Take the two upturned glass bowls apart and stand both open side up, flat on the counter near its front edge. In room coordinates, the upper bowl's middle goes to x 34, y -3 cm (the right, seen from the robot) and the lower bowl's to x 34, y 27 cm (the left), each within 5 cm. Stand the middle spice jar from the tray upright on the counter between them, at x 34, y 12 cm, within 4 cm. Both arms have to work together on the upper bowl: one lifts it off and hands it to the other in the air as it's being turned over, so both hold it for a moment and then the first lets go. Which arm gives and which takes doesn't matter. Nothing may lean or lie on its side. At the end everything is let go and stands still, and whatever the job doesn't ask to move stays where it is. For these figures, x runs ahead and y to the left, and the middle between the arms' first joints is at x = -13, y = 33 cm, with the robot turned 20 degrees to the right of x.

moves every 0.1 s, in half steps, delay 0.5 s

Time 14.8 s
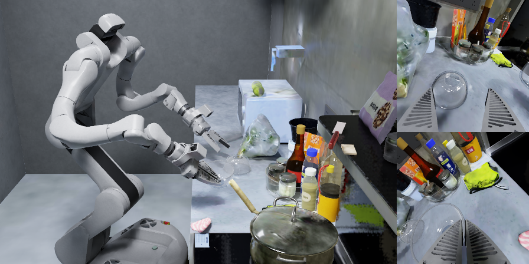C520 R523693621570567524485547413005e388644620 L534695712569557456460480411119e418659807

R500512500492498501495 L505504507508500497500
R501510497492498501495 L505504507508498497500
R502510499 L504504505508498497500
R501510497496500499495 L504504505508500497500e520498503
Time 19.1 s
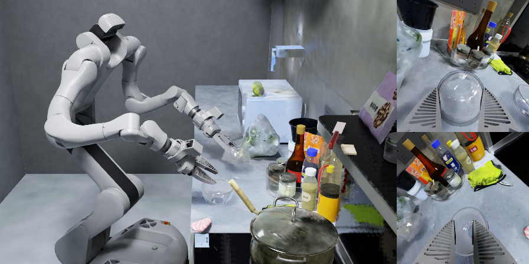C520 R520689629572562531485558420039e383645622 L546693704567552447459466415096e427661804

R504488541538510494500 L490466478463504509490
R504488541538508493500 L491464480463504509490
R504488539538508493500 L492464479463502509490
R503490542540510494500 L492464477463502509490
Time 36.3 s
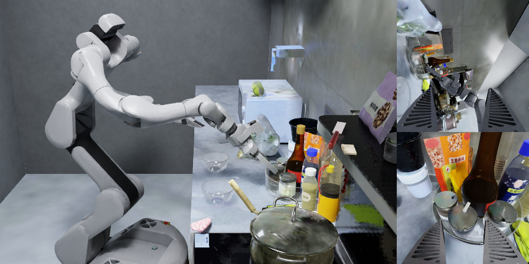C520 R582694662569571513518501402091e443632637 L507657731568480429474403503119e374638810

R500500500500500500460
R500500500500500500460
R500500500500500500460
R499500498500500500460
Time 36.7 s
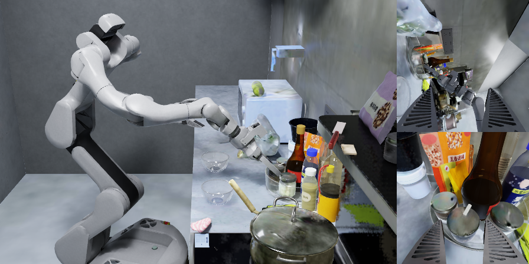C520 R585697663569571513518501402082e445631640 L507657731568480429474403503119e374638810

R499494498
R500486500
R498460501
R501438502
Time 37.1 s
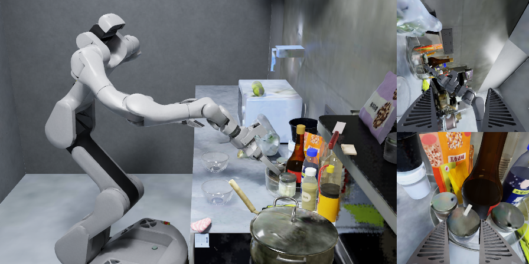C520 R585697663569571513518501402070e445631640 L507657731568480429474403503119e374638810

R502420499
R500416500
R500430500e509488501
R500450500e508494504
R496482506
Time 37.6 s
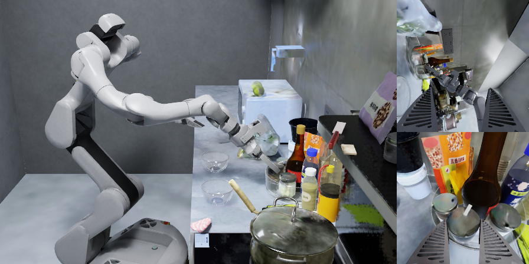C520 R585691663569571512518500402070e446629639 L507657731568480429474403503119e374638810

R498496505
R499496504
R499496504
R499496504
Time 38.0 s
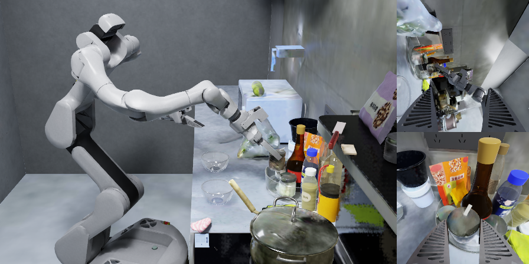C520 R585678662569571512517500402070e448626638 L507657731568480429474403503119e374638810

R499496504
hold
hold
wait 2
R488500502
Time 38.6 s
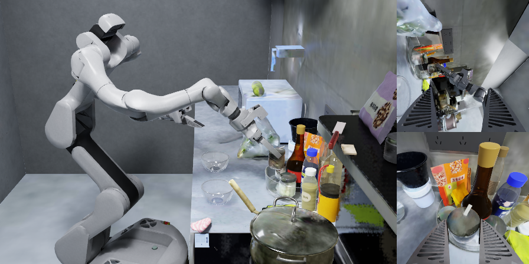C520 R585677662569571512518500402070e448626638 L507657731568480429474403503119e374638810

R477498502
R453502505
R434502507
R451508505
R448512504
R436506504
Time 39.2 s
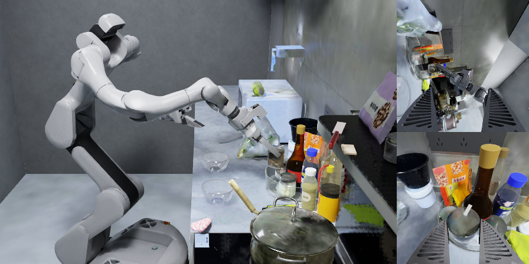C520 R583677663570571513518501402070e447627638 L507657731568480429474403503119e374638810

R424510509e446526469
R422520509e441524468
R427520503498502501490
R426522506
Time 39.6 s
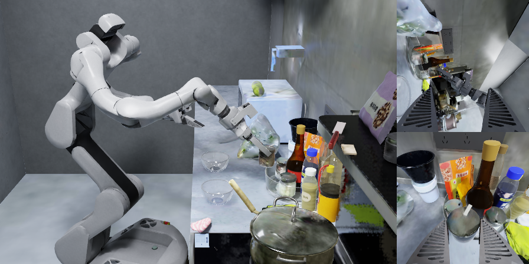C520 R574676664570571513518501402070e440632634 L507657731568480429474403503119e374638810

R427526510500502500490
R429532509e433520475
R427534510500504500490e433514475
R454524502
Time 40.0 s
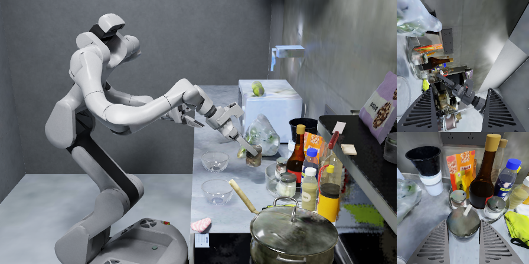C520 R558677666569571512517500402070e429638629 L507657731568480429474403503119e374638810

R453528506
R443532508
R437534508
R442542504500504500490
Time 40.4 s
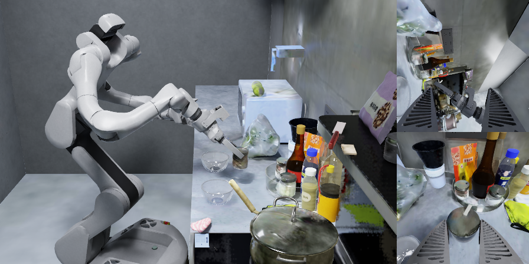C520 R544681668570570511515500401070e418642626 L507657731568480429474403503119e374638810

R443550502
R458540503
R471540502
R479546501
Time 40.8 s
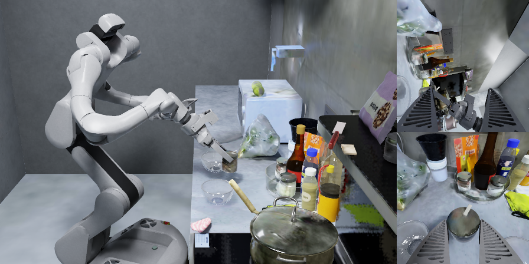C520 R535686670570571511516500401070e409644624 L507657731568480429474403503119e374638810

R480548503e469516514
R487538505e480514516
R494524502
R499516498
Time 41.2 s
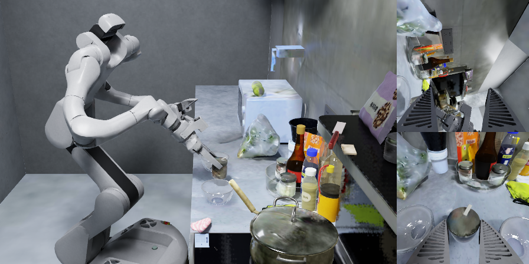C520 R526694670570571510514500401070e398646623 L507657731568480429474403503119e374638810

R500510500500500500530
R500508500501500502530
R498506501501500502527
R499506503500500500505
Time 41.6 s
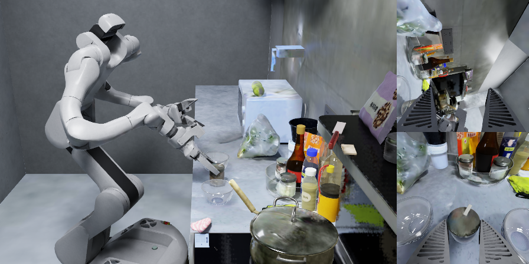C520 R523701671570571510514500401070e393648625 L507657731568480429474403503119e374638810

R499504503
R500504500
R499504503
R494494500
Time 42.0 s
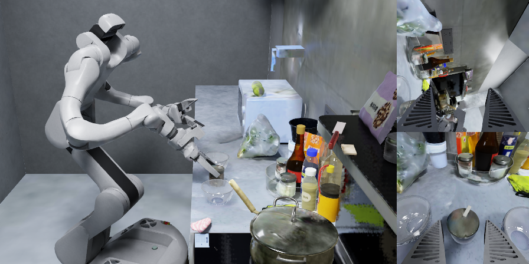C520 R523701670570571510514501401096e392649625 L507657731568480429474403503119e374638810

R489486498
R478464497
R470448494
R463432492500500494522
